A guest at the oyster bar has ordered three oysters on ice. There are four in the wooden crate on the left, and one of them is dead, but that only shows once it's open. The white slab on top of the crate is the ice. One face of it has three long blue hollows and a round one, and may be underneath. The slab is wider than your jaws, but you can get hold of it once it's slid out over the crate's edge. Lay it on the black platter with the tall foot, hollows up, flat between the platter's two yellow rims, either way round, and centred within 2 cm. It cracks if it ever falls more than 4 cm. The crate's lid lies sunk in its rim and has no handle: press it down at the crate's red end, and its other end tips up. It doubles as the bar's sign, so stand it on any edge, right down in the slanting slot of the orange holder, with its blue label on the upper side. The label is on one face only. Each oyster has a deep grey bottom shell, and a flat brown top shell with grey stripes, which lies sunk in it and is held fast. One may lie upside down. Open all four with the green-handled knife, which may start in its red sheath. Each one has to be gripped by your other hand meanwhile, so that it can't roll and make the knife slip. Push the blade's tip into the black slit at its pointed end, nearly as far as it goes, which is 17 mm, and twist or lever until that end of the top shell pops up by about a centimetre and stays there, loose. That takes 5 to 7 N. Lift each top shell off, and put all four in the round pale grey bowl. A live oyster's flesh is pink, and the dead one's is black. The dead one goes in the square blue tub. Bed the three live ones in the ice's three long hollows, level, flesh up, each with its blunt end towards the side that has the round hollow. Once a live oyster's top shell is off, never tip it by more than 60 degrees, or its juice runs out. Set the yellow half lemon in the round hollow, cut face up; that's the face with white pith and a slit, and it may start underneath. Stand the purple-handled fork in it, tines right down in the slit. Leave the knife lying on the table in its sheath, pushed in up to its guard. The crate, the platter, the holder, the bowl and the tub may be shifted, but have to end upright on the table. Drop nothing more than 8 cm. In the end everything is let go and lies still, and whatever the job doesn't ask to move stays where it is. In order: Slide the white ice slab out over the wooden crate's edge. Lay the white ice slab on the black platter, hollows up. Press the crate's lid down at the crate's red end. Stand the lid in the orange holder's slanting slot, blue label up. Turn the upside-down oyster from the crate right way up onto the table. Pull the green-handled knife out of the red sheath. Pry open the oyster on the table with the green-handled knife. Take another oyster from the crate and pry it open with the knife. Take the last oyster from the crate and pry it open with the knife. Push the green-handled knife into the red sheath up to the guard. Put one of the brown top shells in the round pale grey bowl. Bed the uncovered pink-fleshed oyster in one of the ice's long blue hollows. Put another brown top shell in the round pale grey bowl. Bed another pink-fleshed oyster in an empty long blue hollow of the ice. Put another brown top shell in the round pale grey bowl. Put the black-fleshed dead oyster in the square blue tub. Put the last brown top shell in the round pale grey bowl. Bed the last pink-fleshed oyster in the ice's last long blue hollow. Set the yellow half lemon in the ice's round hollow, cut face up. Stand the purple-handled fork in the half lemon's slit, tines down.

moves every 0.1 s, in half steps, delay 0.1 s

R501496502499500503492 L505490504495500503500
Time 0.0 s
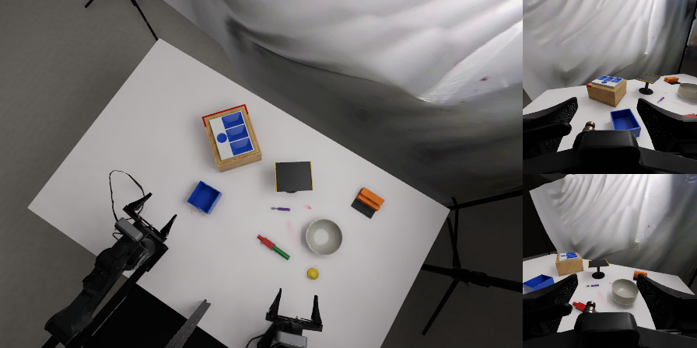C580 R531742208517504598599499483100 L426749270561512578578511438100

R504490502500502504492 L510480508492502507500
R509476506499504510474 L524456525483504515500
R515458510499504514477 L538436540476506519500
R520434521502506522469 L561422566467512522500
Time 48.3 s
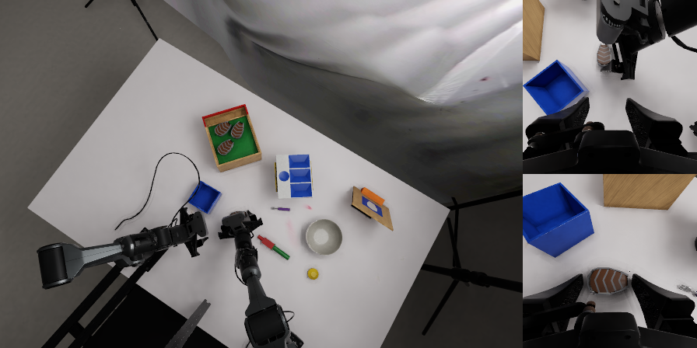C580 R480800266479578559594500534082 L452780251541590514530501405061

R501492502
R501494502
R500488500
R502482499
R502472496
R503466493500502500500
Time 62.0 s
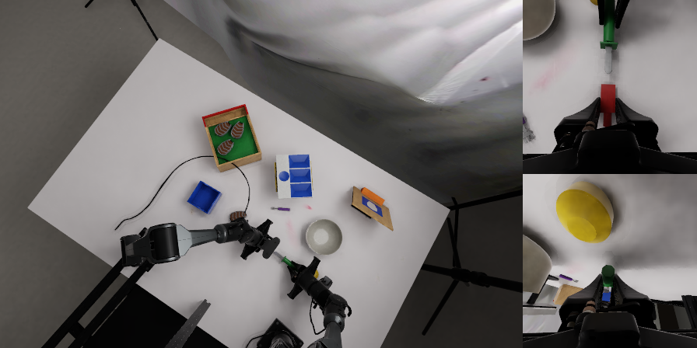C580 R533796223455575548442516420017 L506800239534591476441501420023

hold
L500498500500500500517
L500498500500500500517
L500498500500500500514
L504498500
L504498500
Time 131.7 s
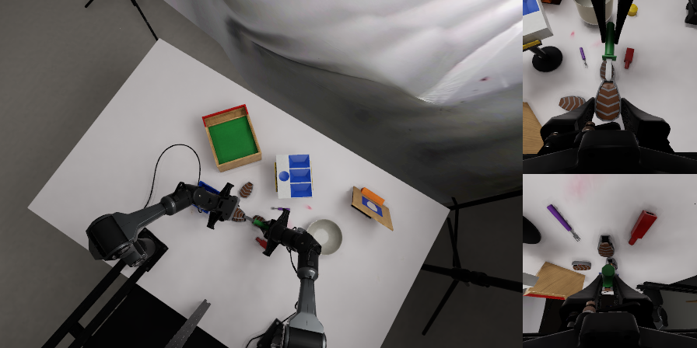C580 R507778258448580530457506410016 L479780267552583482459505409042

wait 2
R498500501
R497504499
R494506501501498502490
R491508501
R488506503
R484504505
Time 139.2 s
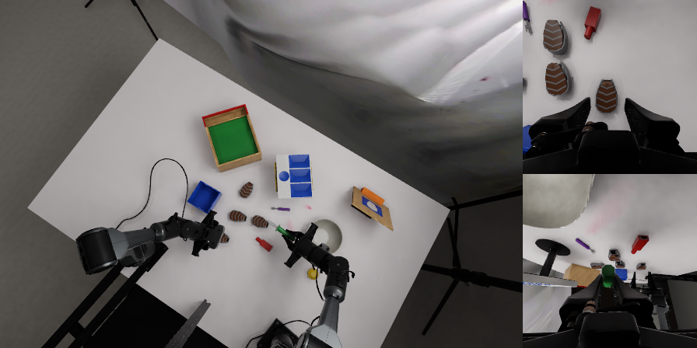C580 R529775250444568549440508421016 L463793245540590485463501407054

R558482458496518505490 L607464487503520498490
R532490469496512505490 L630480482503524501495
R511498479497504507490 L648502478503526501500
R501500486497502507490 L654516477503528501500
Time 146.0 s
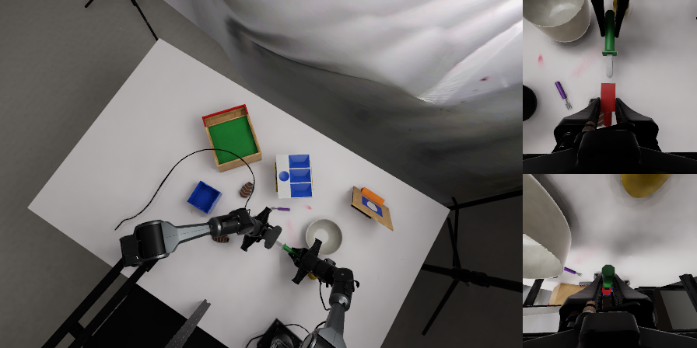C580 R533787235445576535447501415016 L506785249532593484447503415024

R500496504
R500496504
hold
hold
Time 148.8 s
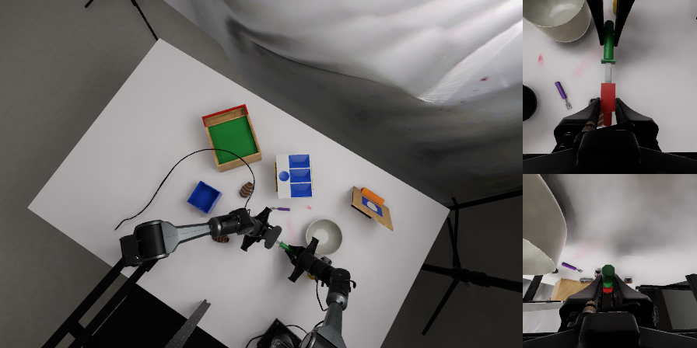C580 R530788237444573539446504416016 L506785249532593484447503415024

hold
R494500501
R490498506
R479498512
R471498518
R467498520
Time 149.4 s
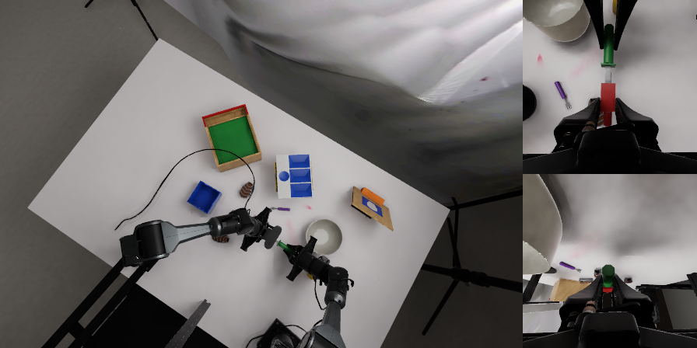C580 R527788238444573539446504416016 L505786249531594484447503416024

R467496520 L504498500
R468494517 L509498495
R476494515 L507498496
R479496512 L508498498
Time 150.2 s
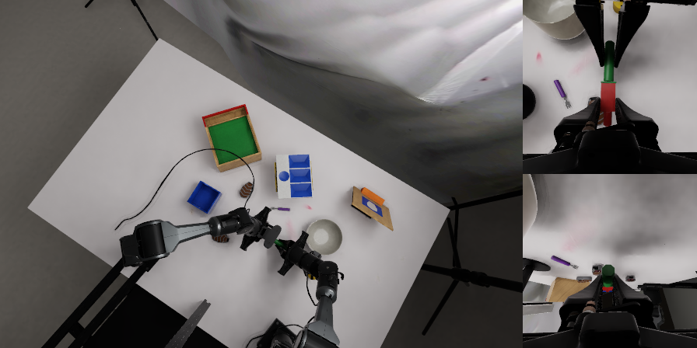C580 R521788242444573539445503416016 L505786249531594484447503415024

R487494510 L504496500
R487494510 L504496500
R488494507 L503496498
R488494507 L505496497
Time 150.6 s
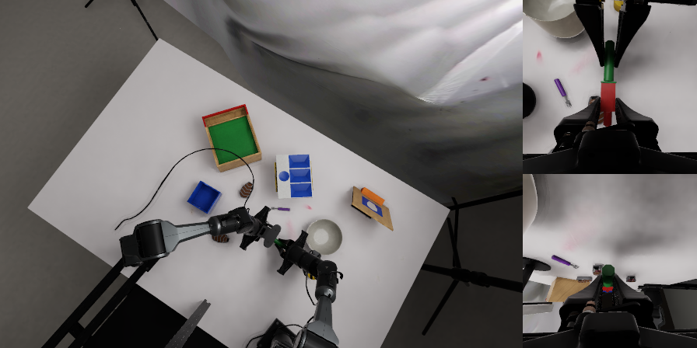C580 R521788243445573539445504416016 L505786250531594484447503415024

R488494507 L505496497
R490494506 L505496497
R490494506 L505498497
R490494506 L505498497
R489494505 L505496497
R490494506 L505496497
R490494506 L505498497
R489494505 L505498497
R489494505 L505496497
R489494505 L505496497
R489494505503498501525 L505498497
R489494505503498501525 L504496495
R490494503501500502519 L502498496
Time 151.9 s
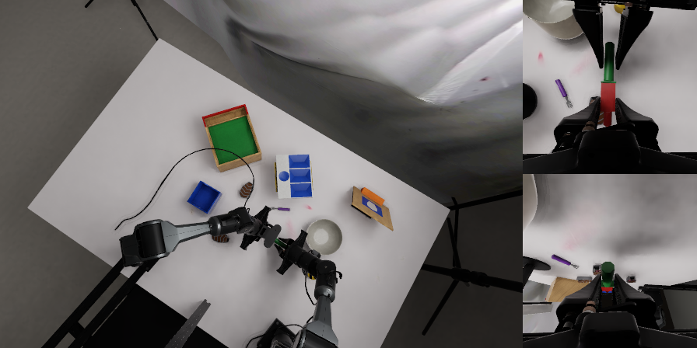C580 R520788243445574539446504416029 L506785249533593484447504415024

R504496502 L484510505
R507498500 L478514511501500509490
R509498499 L479514508500500507490
R507498500 L480514505500502507490
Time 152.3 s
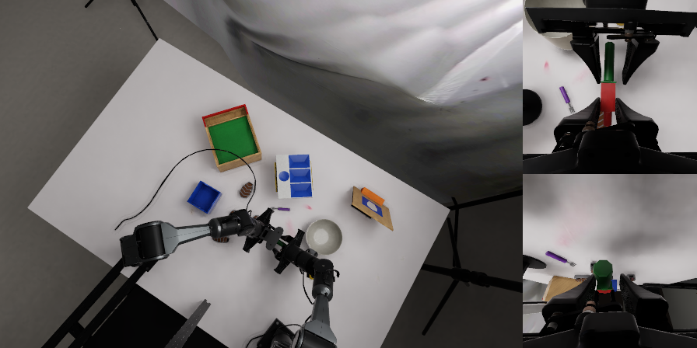C580 R518788243444573539446504416040 L508784248535592484447506415024

R508490498 L484512505500502507490
R505484497 L490506503
R506474494 L495504503
R506466491
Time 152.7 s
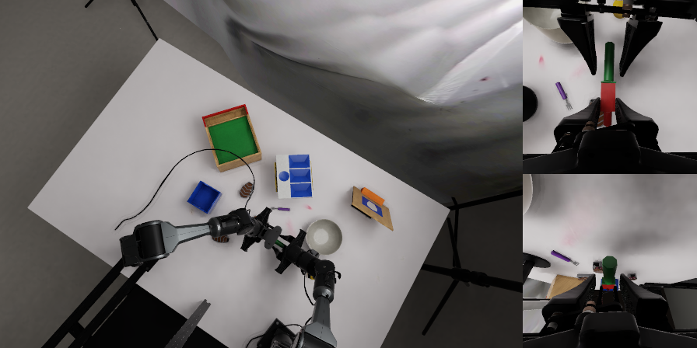C580 R519786244445573540445505417040 L506785249533593483447504415024

R516464500 L496512493
R524466509 L491522485499500498490
R532478518 L485536472497500495490
R536488525 L484542463495498491490
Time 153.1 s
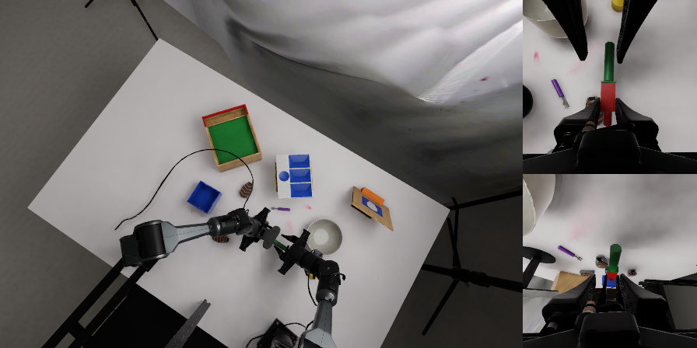C580 R522781244445573541445505417040 L504788248531594483447503415024

R532498523 L489540458497500490490
R528504518 L492534460497500490490
R515506510 L501526474499500491490
R507506503 L505520485500498493490
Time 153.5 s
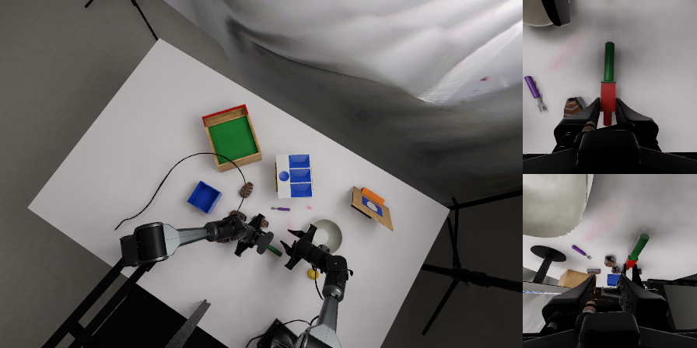C580 R527779248445573541445506417040 L500795243533592481447502415024

R502506499 L509520492
R501506497 L509526495
R501506497 L506526494
R501504497 L503522493
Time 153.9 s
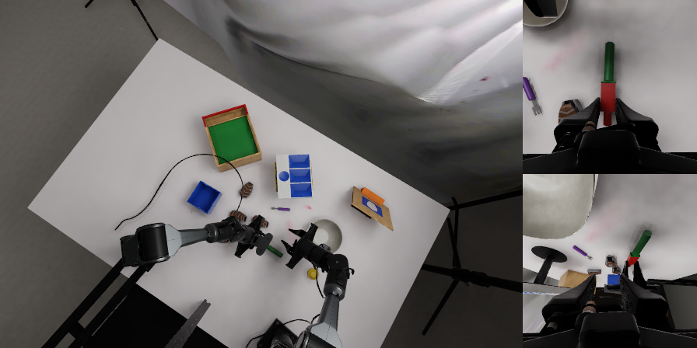C580 R528779249445573541445505416040 L500798242536592482447504415024

L503514493
L503510493
L503508493
L501508495
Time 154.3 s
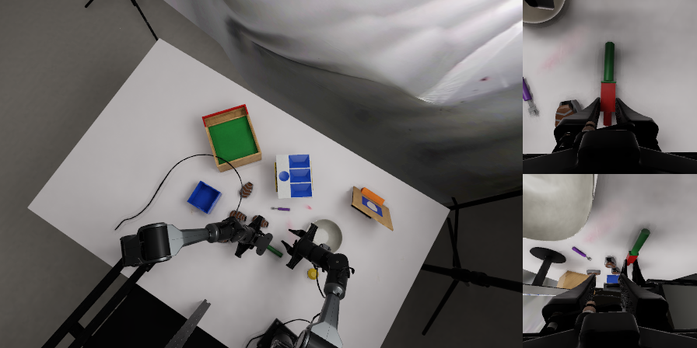C580 R528780248444573540446504416040 L500799242536592482447504415024

L501508495
L501506495
L501504497
hold
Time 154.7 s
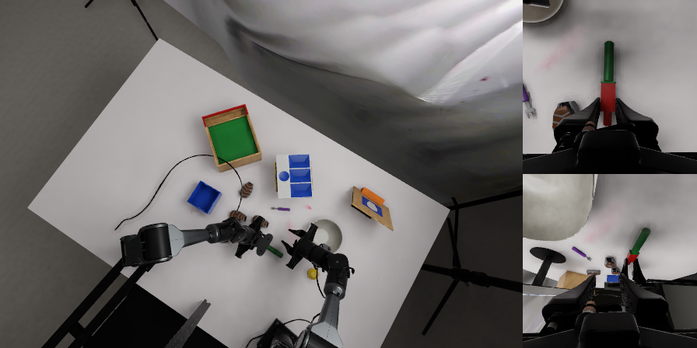C580 R528780248444573540446504416040 L501800242536591482447504415024

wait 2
L500502500500500500514
L500502500500500500511
L500500500500500500509
hold
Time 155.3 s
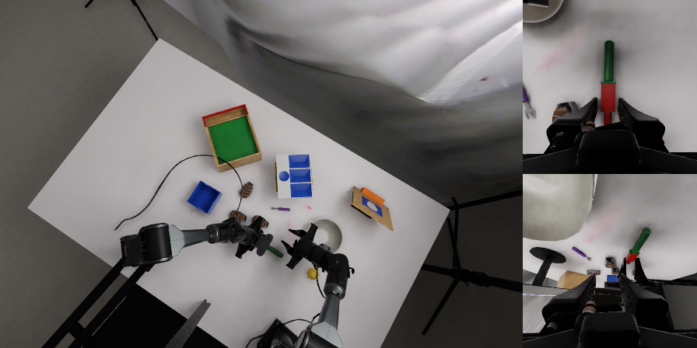C580 R528780248444573540446504416040 L501800242536591482448504415034

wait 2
L497492499
L496486500
L494472501
L492460502
L480456502
L468460501
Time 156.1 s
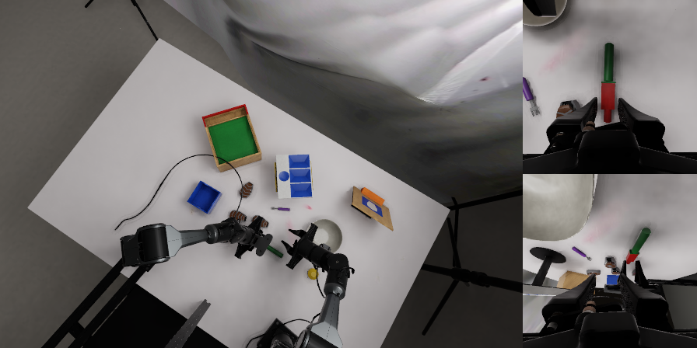C580 R528780248444573540446504416040 L500797242537591482448504415034

R494502509501494495500 L439474500
R488504514503488489500 L416486497
R472510535507470473500 L407492498
R459514553508458460500 L416492500
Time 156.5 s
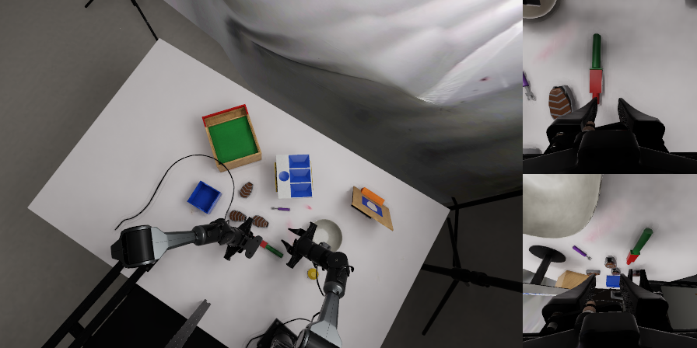C580 R527780250445574538450507414040 L489794240534592481447503416034

R447520574513442441500 L445490503
R439522588516432430500 L471490506
R434524599519424423505 L492488507
R433524601520422420505 L500488507
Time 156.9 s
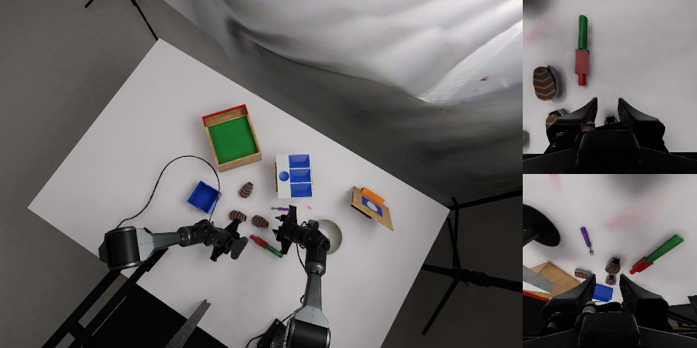C580 R516782261458587526487522403041 L479794239534592481446502416034

R434522603521422419500 L502490508
R433520601521422419500 L502490508
R433516601520420420500 L502492508
R432516597518420421500 L503492505
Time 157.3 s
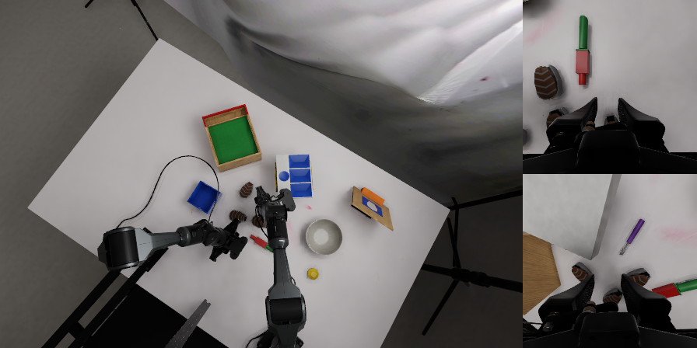C580 R504787278489597523541526413044 L479794239535592481447503416034

R440512586516428430500 L502492503
R449508573514436438500 L502496503
R464504552510454454500
R476498538508468467500
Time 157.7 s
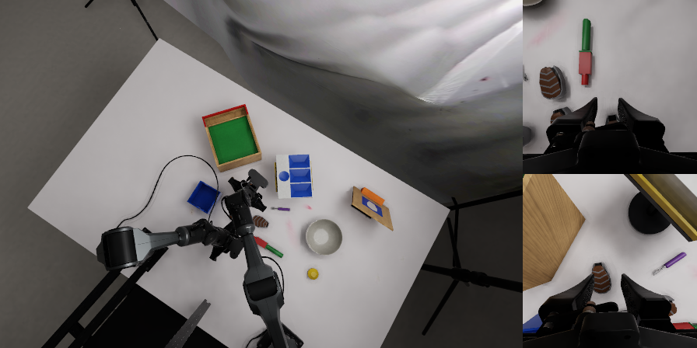C580 R493791291514594531578510438044 L480793240536591482447504415034

R489494521505482481500
R496492512504490491500
R497492507502494496500
R496492505503494498500
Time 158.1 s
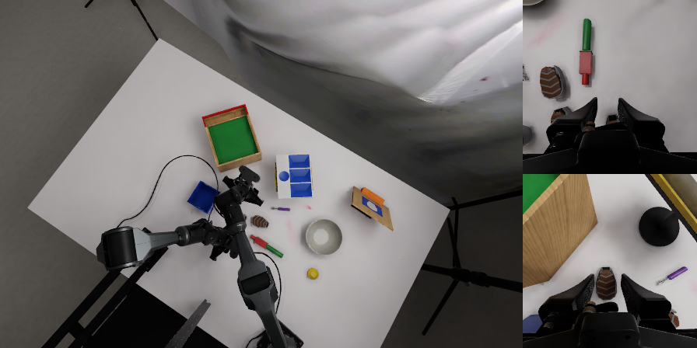C580 R491792294520592534584502445044 L480793240536591482447504415034

R496492505503494498500
R496492505503494498500
R498494504
R497494502
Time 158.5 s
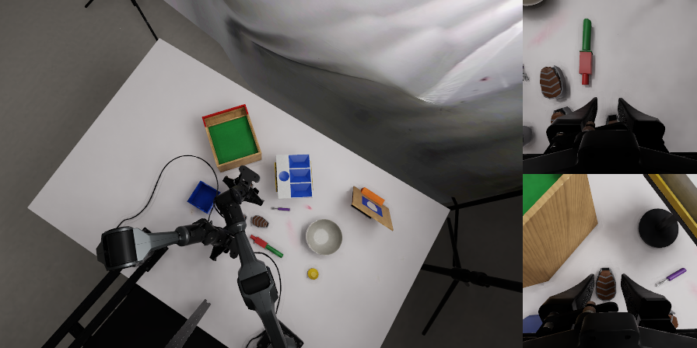C580 R492792294521592534584501446044 L480793240536591482447504415034

R495494503
R495494503
R495494503
R497498502
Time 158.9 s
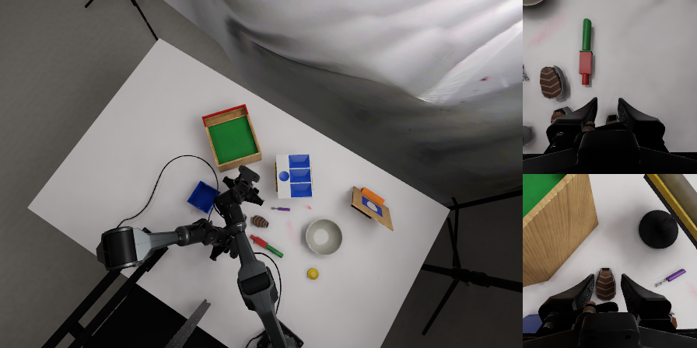C580 R492791295521591535585501447044 L480793240536591482447504415034

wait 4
R500504500
R500506500
R499514503
R499522503
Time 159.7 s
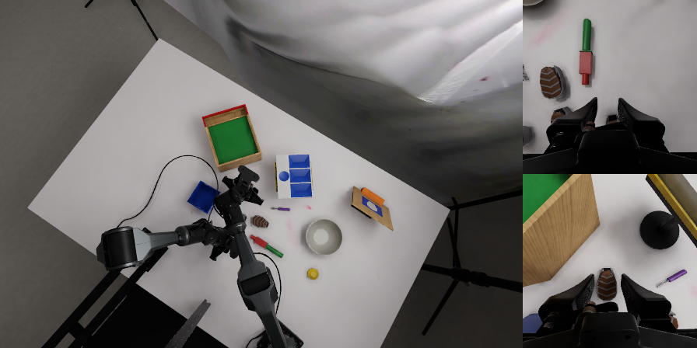C580 R491791295520591536585502447044 L480793240536591482447504415034

R500528504
R502534503
R503532501
R503524501
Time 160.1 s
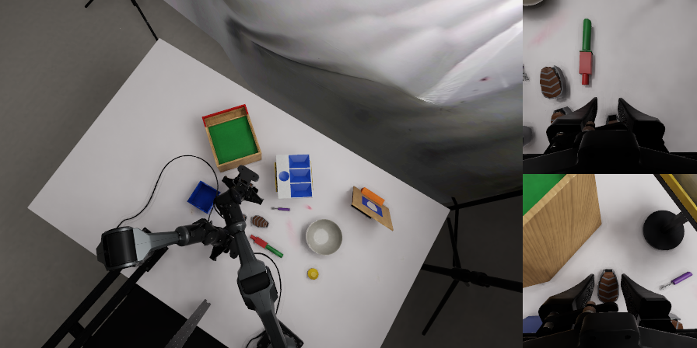C580 R491793296520591536586502448044 L480793240536591482447504415034

R503518498
R503514498
R504512500498502501495
R503510501498502501495
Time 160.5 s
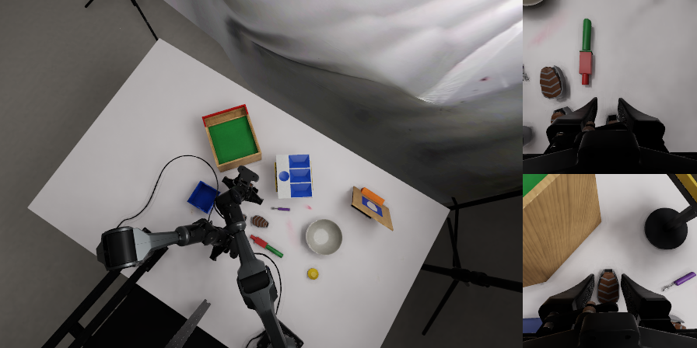C580 R491795296520591536586502448042 L480793240536591482447504415034

R503510501498502501495
R502508499498502501495
R500504500498502501495
R498500501500500500495
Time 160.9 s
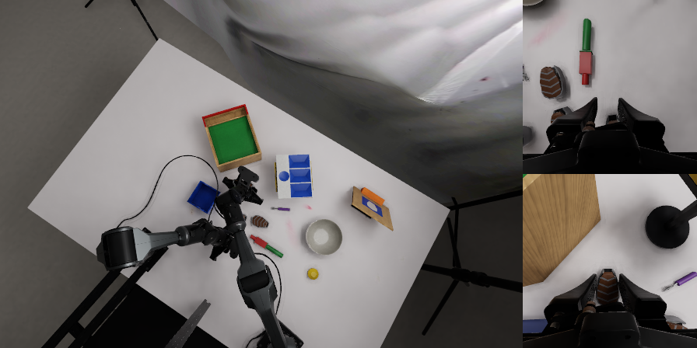C580 R491796295520591536586501448035 L480793240536591482447504415034

R500500500500500500495
R501500497500500500495
R502500499500500500495
R501500497498500501495
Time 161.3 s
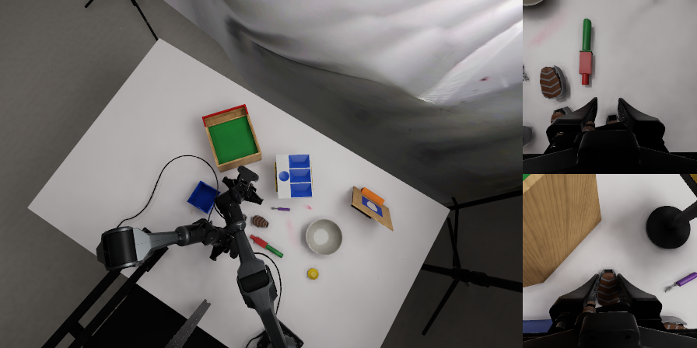C580 R491796296520591536586501448029 L480793240536591482447504415034

R500500500500500500495
R499500498500500500495
R499500498500500500495
R500498500500500500508
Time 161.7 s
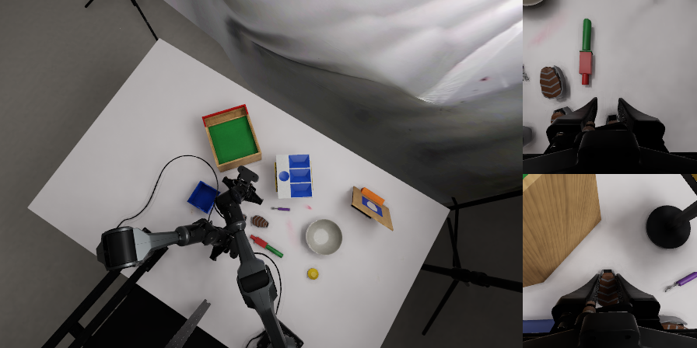C580 R491796296520591536586501448027 L480793240536591482447504415034

hold
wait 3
R499492498
R501486497
R501474497
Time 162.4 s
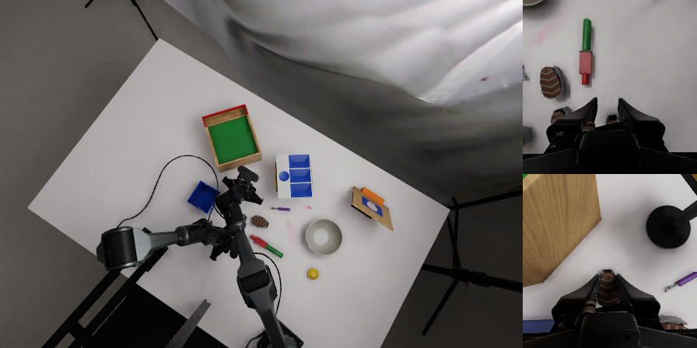C580 R491796296520591536586502448027 L480793240536591482447504415034

R503466498
R517466485
R529464478498500501500
R556470454497500502500 L499492503499498503507
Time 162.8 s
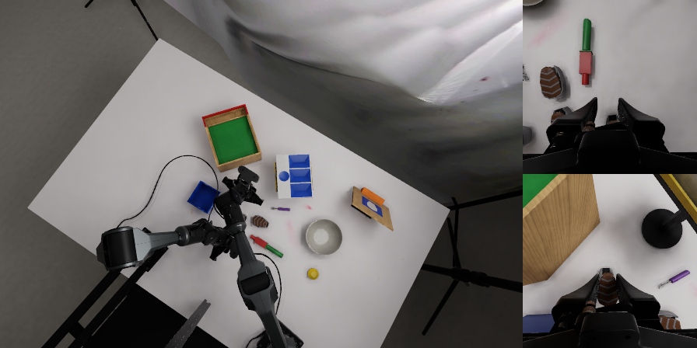C580 R492792294520591535585501448027 L480793240536591482447504415034

R581478441 L499486505499494503507
R605482422498500504500 L498476520501482506516
R618480412496498505500 L499464533502470508512
R626478407496498505500 L497464553506452510514
